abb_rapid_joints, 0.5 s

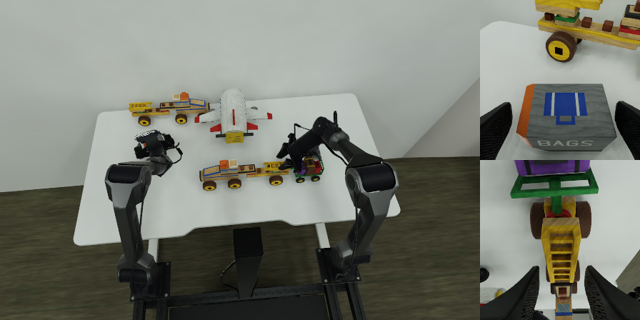R joints 6 107 -70 36 61 78, 344 -161 119, 0 51 -86, -100 2 1, 42. L joints -8 124 -62 -48 -37 26, 519 334 51, 81 33 -49, 38 -93 1, 98. Camera -145 19 1007, 50 -3 -87, -7 -100 -1
T_ROB_R: MoveAbsJ [5.5,106.6,-70.2,36.5,60.8,77.8], vmax, fine, tool0;
T_ROB_R: g_MoveTo 42.3;
T_ROB_L: MoveAbsJ [-8.1,124.3,-61.9,-47.8,-36.9,26.0], vmax, fine, tool0;
T_ROB_L: g_MoveTo 97.6;

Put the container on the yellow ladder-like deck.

T_ROB_R: g_MoveTo 43.2;
T_ROB_L: MoveAbsJ [-7.1,126.8,-64.8,-47.1,-35.3,26.2], vmax, fine, tool0;
T_ROB_L: g_MoveTo 98.5;
